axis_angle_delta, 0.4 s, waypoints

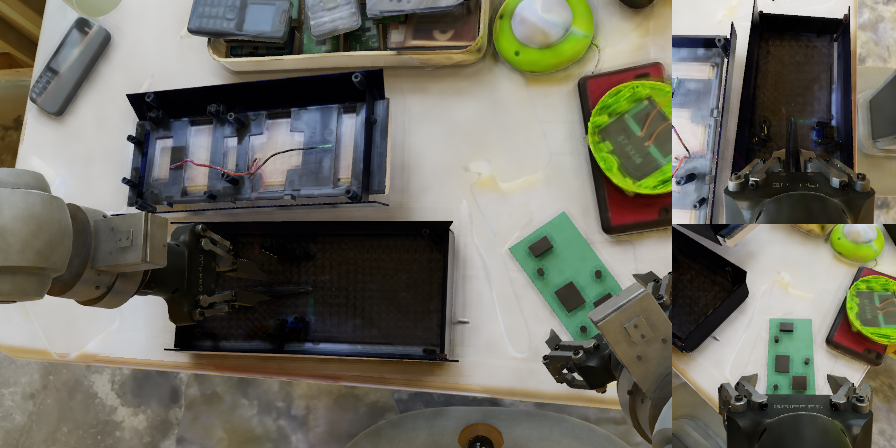R 258 -177 21, 41 28 -87, 56 -83 0, 84. L 276 141 26, 1 -34 -94, -100 -4 0, 18. Camera 150 -194 853, 21 29 -93, 4 -96 -29

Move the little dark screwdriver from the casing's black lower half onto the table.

right position: 0.0 0.1 -1.2; rotation: 0.98 0.01 0.21 0.2; gripper: 8.4
left position: 0.0 0.0 -1.2; rotation: -0.63 -0.73 -0.27 0.3; gripper: 1.8
